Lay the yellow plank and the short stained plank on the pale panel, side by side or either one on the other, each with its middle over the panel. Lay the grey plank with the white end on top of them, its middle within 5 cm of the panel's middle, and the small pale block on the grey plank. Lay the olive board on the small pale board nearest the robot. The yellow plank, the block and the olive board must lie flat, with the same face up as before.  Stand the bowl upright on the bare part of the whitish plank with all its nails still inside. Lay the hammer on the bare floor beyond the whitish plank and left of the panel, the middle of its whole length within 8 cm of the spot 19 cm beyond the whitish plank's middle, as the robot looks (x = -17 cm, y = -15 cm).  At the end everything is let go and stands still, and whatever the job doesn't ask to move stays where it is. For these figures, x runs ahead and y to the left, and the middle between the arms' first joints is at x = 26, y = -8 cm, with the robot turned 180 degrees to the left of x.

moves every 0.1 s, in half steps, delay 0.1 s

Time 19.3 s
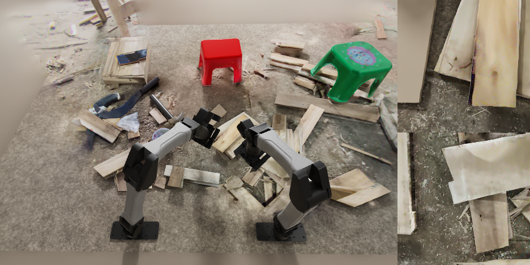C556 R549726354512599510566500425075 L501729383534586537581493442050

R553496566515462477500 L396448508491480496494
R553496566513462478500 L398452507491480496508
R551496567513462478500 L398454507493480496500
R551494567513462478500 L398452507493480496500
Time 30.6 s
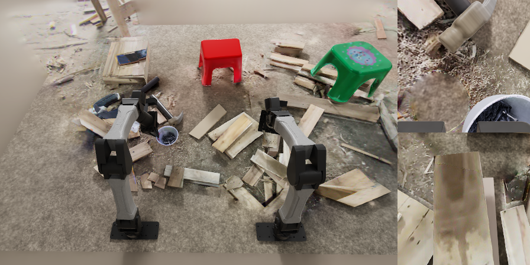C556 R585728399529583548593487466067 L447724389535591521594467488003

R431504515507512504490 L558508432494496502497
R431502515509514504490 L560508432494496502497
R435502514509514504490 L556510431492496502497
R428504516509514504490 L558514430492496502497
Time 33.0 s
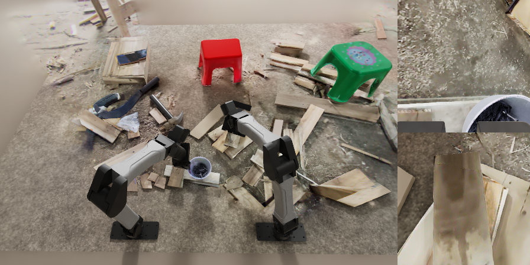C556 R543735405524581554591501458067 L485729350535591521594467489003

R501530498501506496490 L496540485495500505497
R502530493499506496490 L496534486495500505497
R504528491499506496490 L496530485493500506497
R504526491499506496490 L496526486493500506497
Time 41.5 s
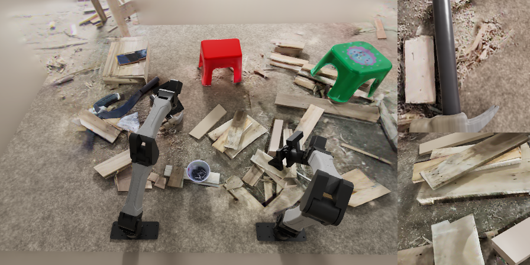C556 R584731363439559552575523562075 L463728429481582554585487551047

R533536478476514480500 L463560533507488525500
R527530478479512483500 L467558524502490522500
R516522481485506490500 L470570512495490520500
R508516483490500492500 L475582509493492519500
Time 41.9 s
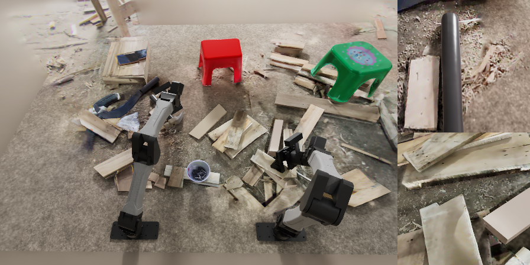C556 R587735360446569549580522556075 L459733435469575558583491555047

R504514484497490490500 L483574513496494516500
R506514484503482487500 L483560513499494513500
R510516483505476482500 L485548506497496511500
R514518482504474478500 L489544499494498508500
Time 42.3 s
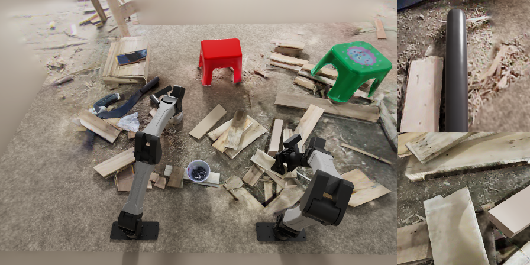C556 R587736358446571545577522560075 L457739437463572558581495558047

R519518485506474476500 L492546494491500506500
R519518486508474475500 L494544493491500506500
R518516489506476478500 L494544491491500506500
R516514489507478481500 L494544491489500505500
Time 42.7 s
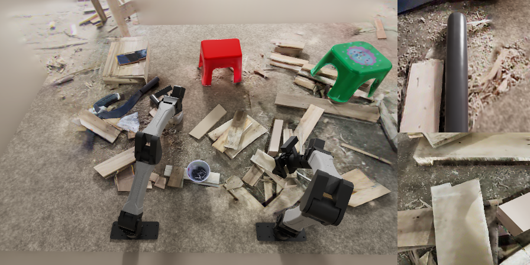C556 R588737356446574541571513569075 L456740438462571559581495559047

R512512492505484486500 L495540491491500505500
R511510495501490489500 L498524494495500504500
R507510494498494492475 L499504498498502501462
R507510496498498492475 L501504498498502499462
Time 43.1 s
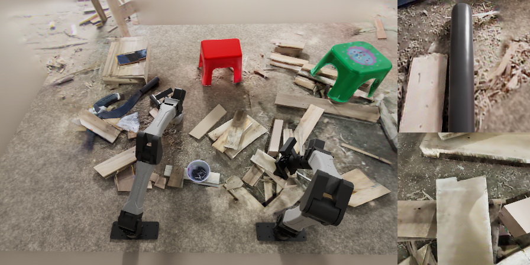C556 R589738355446575539566508575069 L455744437460572556580499560041

R507510496496500495488 L501504498498502499475
R505510496496500495489 L504504499498502499481
R505510496496500495489 L506504498498502499481
R505508496 L506504500498502499481
R505508496 L504504501
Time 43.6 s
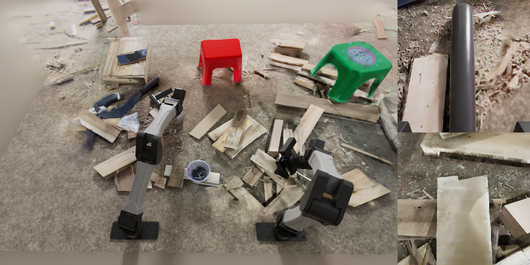C556 R589738355446575539565507576062 L455744437459572556580499559029

R505508496 L504504499
R505498496 L503492495
R505488496 L502480491
R505472496 L500460484
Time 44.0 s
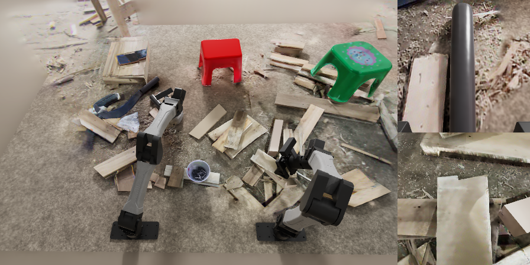C556 R589738355447575539565507576062 L455744437459572556580500559029

R502456499 L499440475
R499446504 L498420469
R495440512509500504490 L495402466
R491452513510498506490 L494404479508500498490
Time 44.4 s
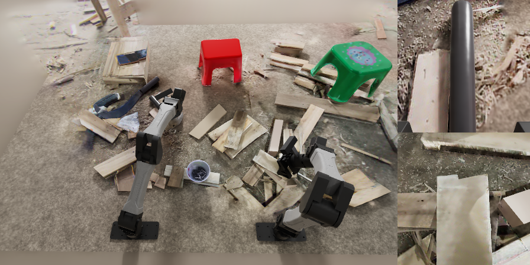C556 R591734353451579535566508575061 L454744434459575552581503559029

R489468511508498506490 L496406495514500496490
R488478509506498509490 L498406501516500498490
R488482508506498509490 L497406505518498497490
R486482508506498509490 L497406505518498497490
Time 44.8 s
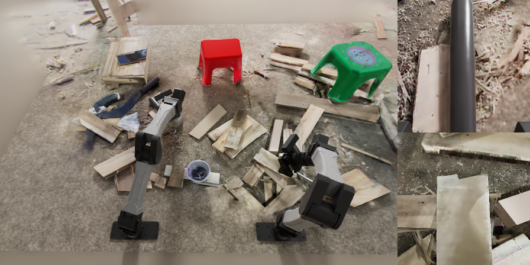C556 R592731353451580536566507575061 L454744431459577550581505559029

R486482508506498509490 L497406505518498497490
R486482508508498508490 L498406507518498497490
R488484508508498508490 L499406511520498497490
R491490505505500505490 L498408515520498497490
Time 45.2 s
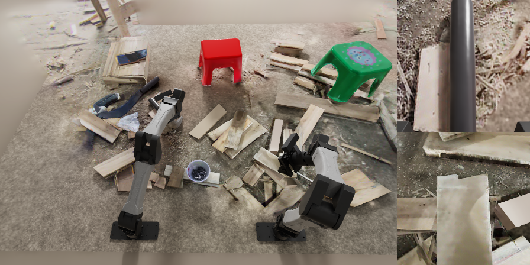C556 R591730354450578537566507575061 L454744429459578548581506558029

R495494504 L498412517520498497490
L498424517518498499490
L500444515516498500490
L497466513511498501490
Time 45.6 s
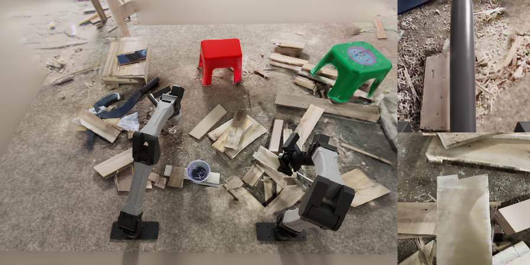C556 R590729354448577538565506575061 L454736430461576552581502559029

L498486509506498500490
L499502504
L499506502
L499506502
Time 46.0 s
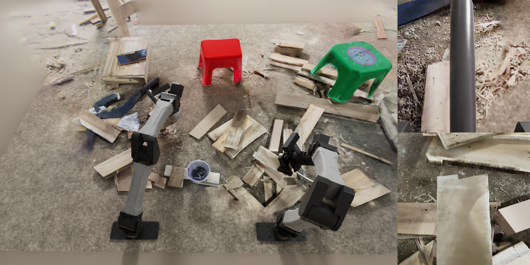C556 R590729354448577538565506575061 L454732431460574555581500559029

R491500511500506500490 L509502489
R478500525500514500490 L518496476
R463502533498520501490 L532488452
R454508527490526503490 L547480431
R458520512483528505490 L552476434
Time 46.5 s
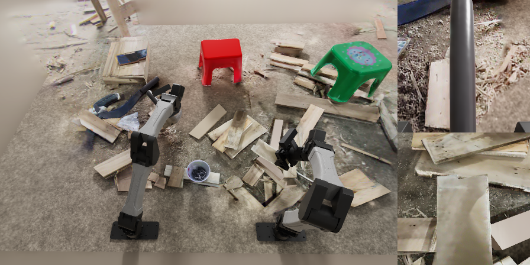C556 R587726362451574546568499573061 L455731428459573555581501559029

R460526507481532505490 L554476433
R463528510482534503490 L548484427
R461526515484536502490 L542492420496494501490
R461526517482536503490 L541500416494492502490
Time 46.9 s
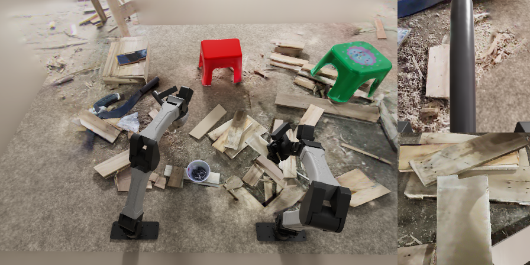C556 R580725369455573551576501565061 L465724418462572557582499557029

R463528516482538501490 L543504416496492501490
R466530520484538500490 L546506417498492501490
R468530527485538498490 L545510415498492501490
R471532529483538498490 L543514416498492501490
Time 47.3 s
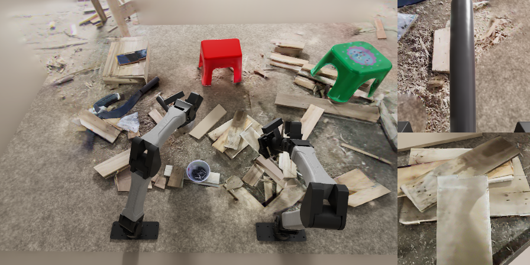C556 R571725375462574556585503553061 L474720405461573557582499558029

R472528535487538497490 L541518416499492502490
R470516548491542496490 L537534417497492503490
R465512555493544496490 L534548420497492503490
R473514547495538497490 L522552436497492503490
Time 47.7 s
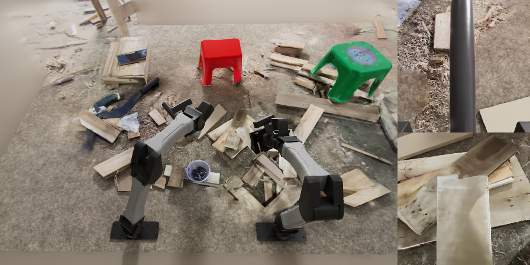C556 R564726380470576558591505542061 L482720394462572557582498558029

R474516549495540497490 L510556452495492505490
R467518555495544495490 L501554465497492505490
R475516546496536495490 L492542477497492505490
R475518544496536495490 L492544477498494507490
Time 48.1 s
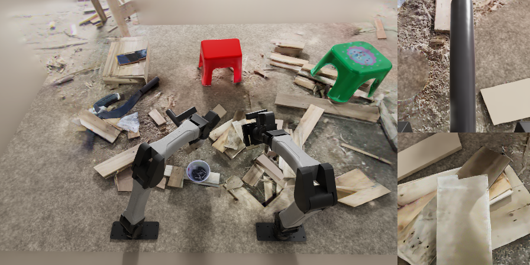C556 R557726388478576561596506527061 L486725388461573556581497559029

R476518548496538495490 L494546477498496507490
R472522549496536495490 L495554472496496507490
R475526536496532495490 L494558471494496508490
R488528524494528493490 L493558475494496508490
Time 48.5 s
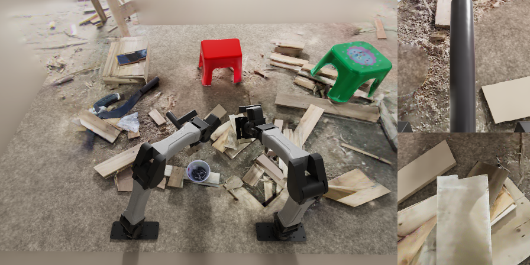C556 R550726396488576564599506512061 L487729386461572557580497560029

R493528521494524493490 L492562477496498507490
R495530520496522493490 L490566478494498508490
R493532519496518493490 L487570475492498510490
R496532509496514493490 L485556477492498510490
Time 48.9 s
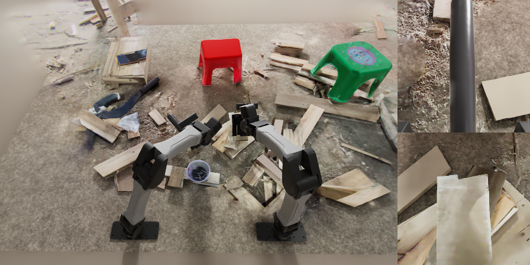C556 R548727400493576564600505504061 L488733386461572557580495560029

R499534504496512495490 L486556479492498508490
R503536503496510495490 L486560479492498510490
R503540503496508493490 L485564477491498511490
R502540501494506493490 L483558478491498511490
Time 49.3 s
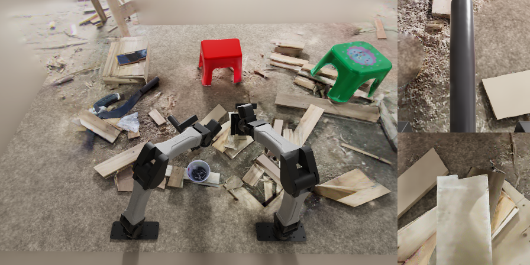C556 R547728401496576565600505500061 L488735386462572558580494560029

R502540499494504493490 L483560478491498511490
R502540499496504495490 L483564478491498511490
R502540499496504495490 L483568476489498511490
R504546493494504493490 L483568476489498511490
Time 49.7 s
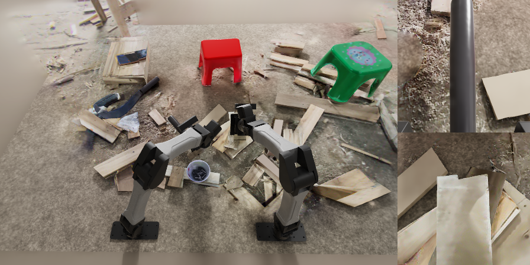C556 R547729402496575566600506499061 L488736386462572558580493560029

R505550488492504492490 L483564476489498511490
R505548488492502492490 L483562476489498513490
R506548486490502492490 L483560476489498513490
R506548486490502492490 L483560476489498511490
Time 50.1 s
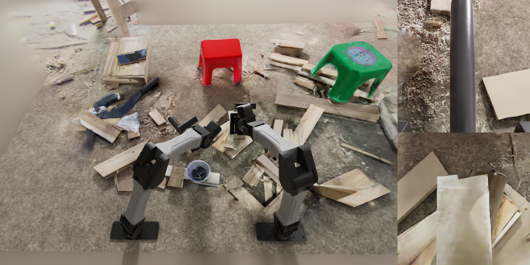C556 R547729403496575566600506499061 L489737386462572559580493560029

R506548486490502492490 L483560476489498513490
R506548486490502492490 L483560476489498513490
R506542486492502492490 L484554479489498511490
R506526490495502495490 L488544485490498509490
R503508497499502498514 L491528490493498506520
